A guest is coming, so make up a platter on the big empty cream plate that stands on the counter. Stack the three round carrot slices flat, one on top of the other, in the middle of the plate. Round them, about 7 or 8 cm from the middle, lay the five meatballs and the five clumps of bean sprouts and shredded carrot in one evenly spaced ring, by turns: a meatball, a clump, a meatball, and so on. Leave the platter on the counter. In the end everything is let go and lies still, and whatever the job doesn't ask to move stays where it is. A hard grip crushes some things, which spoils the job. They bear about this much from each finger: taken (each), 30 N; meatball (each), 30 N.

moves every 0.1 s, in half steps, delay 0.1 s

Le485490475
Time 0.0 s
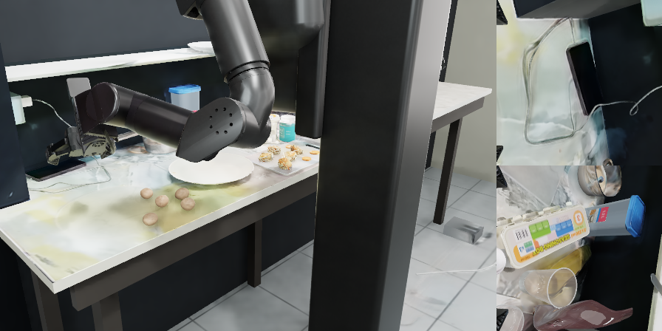C522 R549571639425559530537500593103e607550537 L394604516455558568585504553103e499557435

Le472478452
L503504497e464470440
L504506496e463466442
L504506496e461464446
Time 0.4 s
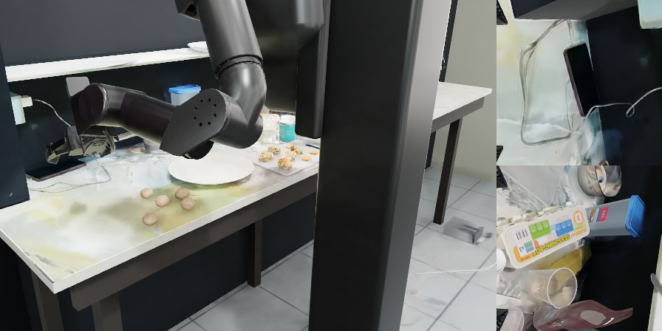C522 R549571639425559530537500593103e607550537 L393603516454557568584504554103e495553428

L504506496e458462449
L503504497e450456446
L503504497e443450444
L503504497e439446445
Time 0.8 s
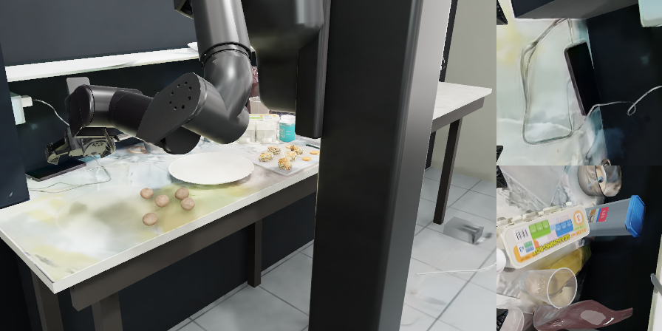C522 R549571639425559530537500593103e607550537 L394603516455558568585504553103e488547420

L503504497e434442449
L500504497e431440455
L500504497e430438459
L500504497e426436464
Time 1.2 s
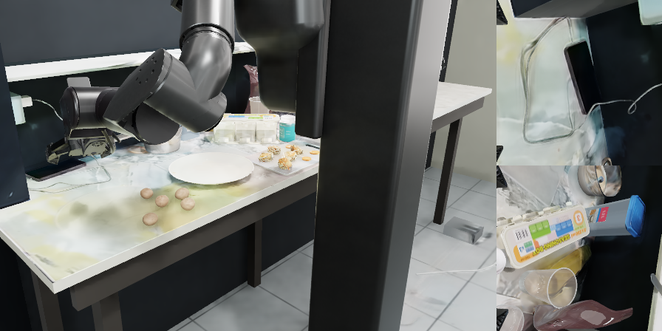C522 R549571639425559530537500593103e607550537 L394603516455558568585505552103e479539412

L502504496e426434470
L500504497e426436476
L500504497
L499502496
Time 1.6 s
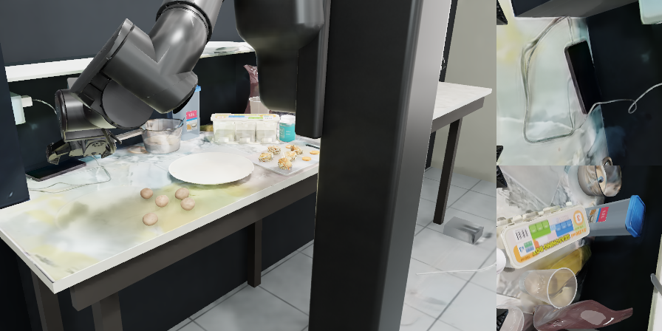C522 R549571639425559530537500593103e607550537 L394603516456558568585505552103e469531408

L496498498
L494498500
hold
hold
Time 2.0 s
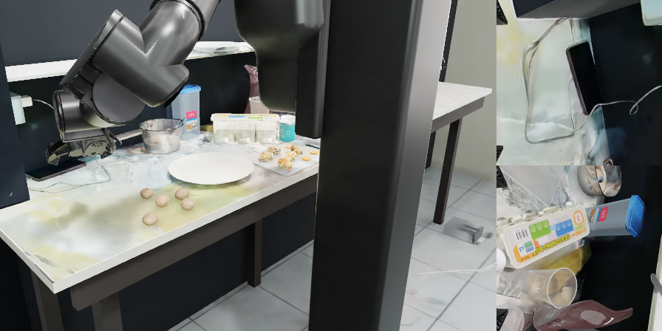C522 R549571639425559530537500593103e607550537 L394604516455558568585504553103e467528407

hold
hold
hold
hold
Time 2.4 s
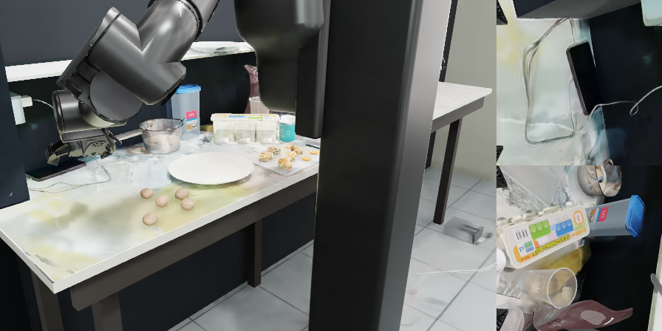C522 R549571639425559530537500593103e607550536 L394604516455558568585504553103e465527407

R501506483500508500500 L517500495494506497500
R499512466500514500500 L536502492490510493500
R497524432495526491500e531432401 L571500483472522485500
R497532408489536483500e585358389 L603504473457530477500
R503546370476536471500 L614496474447536478500
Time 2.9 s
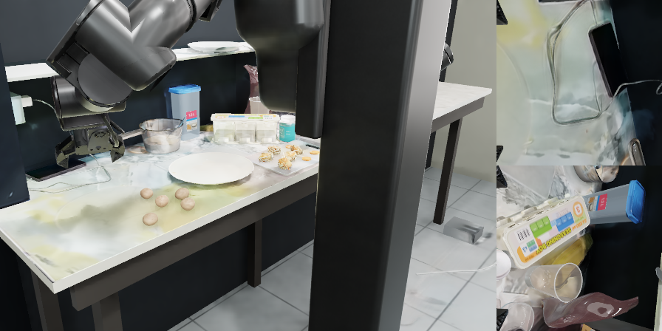C522 R549573633432560542551499586103e609543525 L405605512468572562590502544103e461520406

R505554357469538466500 L617498471443538479500
R498538382474528472500e574366500 L604492480445538485500
R497526411480520481500e596354566 L590490485448536491500
R508532414477522475500e598358619 L571490489455532495500
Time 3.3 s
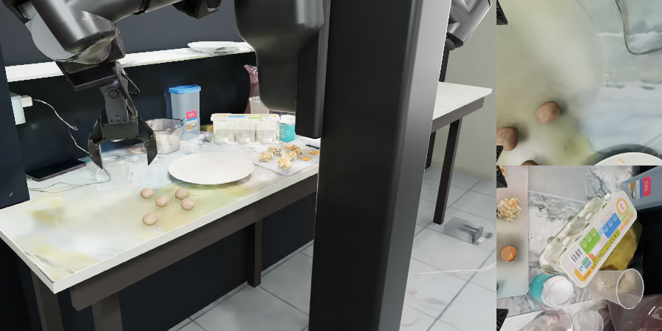C522 R548581611455577545572501570103e623517517 L431607505495594532598498521103e440507414

R508526432480514481500e563404595 L525496483470520503500
R505528420475514479500e545438611 L538504473466520501500
R501536401467518476500 L553506475468516497500
R494542378460518474500 L546504485472518499500
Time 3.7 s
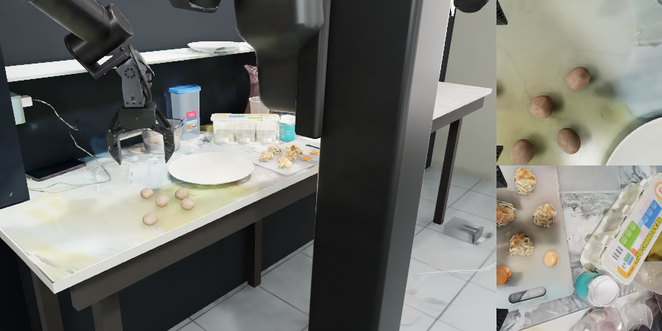C522 R550586597474589537582499558103e636501537 L441606502499600509600500509103e416485440

R489528415471510483500 L526504490486508499500
R486518440479500492500 L507502502
R494508476492500497500
R495504491
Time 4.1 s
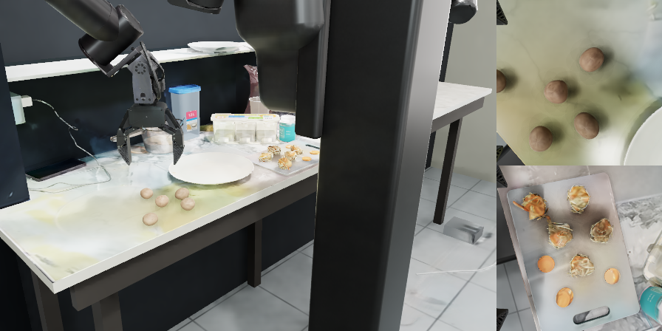C522 R549591581487597521585500552103e636508551 L445606501500600500600500504103e412482454

hold
hold
hold
hold
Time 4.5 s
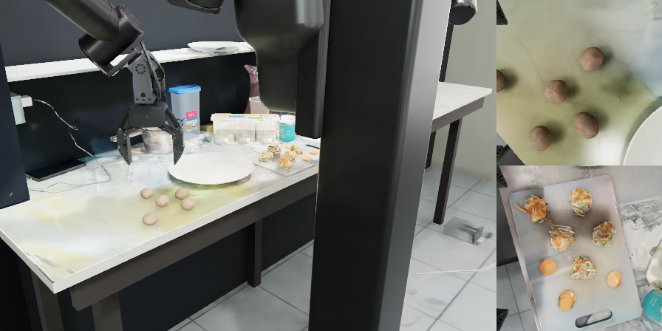C522 R549591580487597521585500552103e636509553 L445606501500600500600500503103e412482454

hold
R500510506495490494460
R501518510489480488460
R503542533494454484460
R504562545495434483460
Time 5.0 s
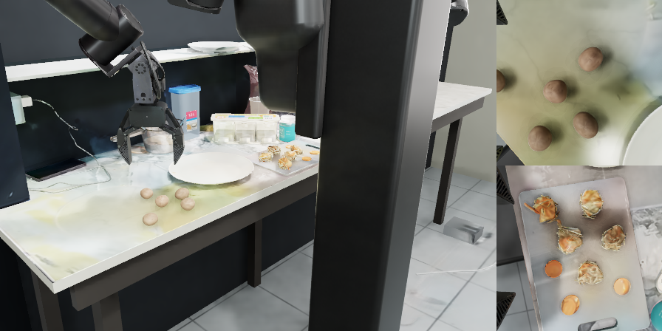C522 R549595581490599514579499562073e634509566 L445606501500600500600500503103e412482454

R505580550494418481475
R505590550494410481485
R508586544494416484495
R511572536492428486500
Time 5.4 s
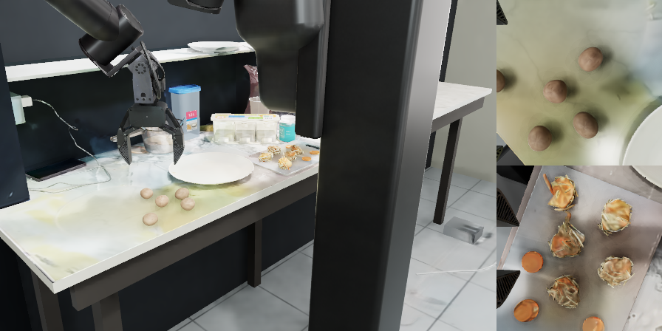C522 R549611588495600504532498595042e619504601 L445606501500600500600500503103e412482454

R513544520495456488500
R518528511499470493500
R511526500497476497500
R506516500500486497500
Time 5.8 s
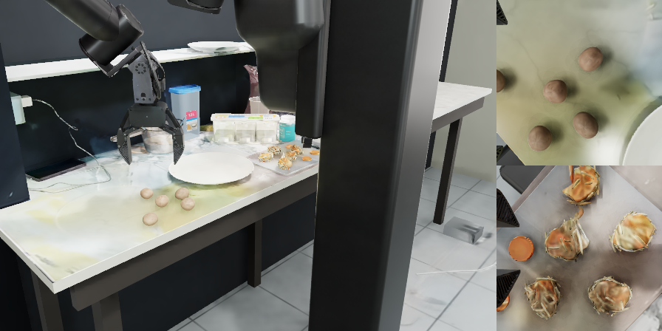C522 R550620592499600500501500600041e597492620 L445606501500600500600500503103e412482454

R503504500
hold
hold
hold
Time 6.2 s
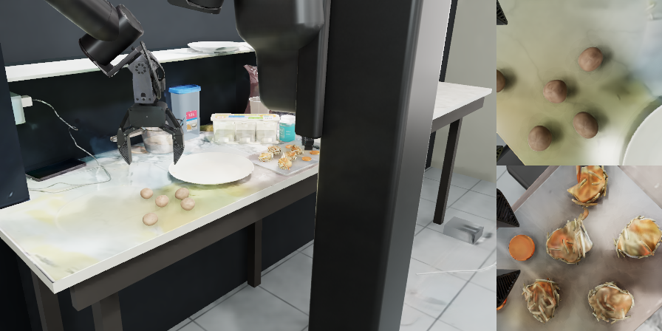C522 R551622593500600500497500600041e593492622 L445606501500600500600500503103e412482454

hold
R499510499
R499522499
R503534500
R503540500
R504534499
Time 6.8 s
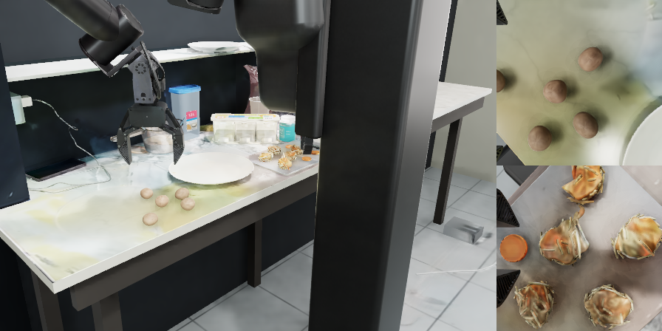C522 R550626592500600500497500600041e589493624 L445606501500600500600500503103e412482454

R506526497
R503516500
R501510501
R500504503
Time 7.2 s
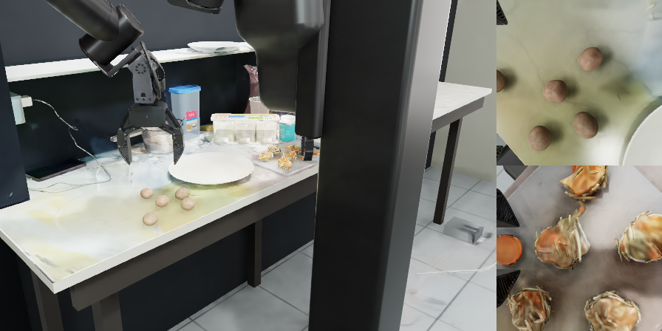C522 R550631592501600500497500600041e585496625 L445606501500600500600500503103e412482454

hold
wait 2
R500502503500500500493 L501514507500500500493
R500500500500500500493 L504528516500500500493
R500500500500500500486 L509558527499500499486
